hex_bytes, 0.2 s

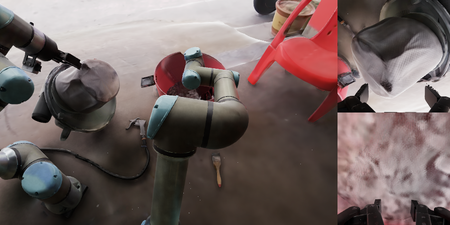R 207 886 681, 34 92 -21, 51 0 86, 44. L -371 548 621, 17 88 45, -94 0 35, 87. Camera 975, 0 81 59, 100 0 0

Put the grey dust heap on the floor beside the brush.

8187FF7F980785E7FC7B080080080080080080000C
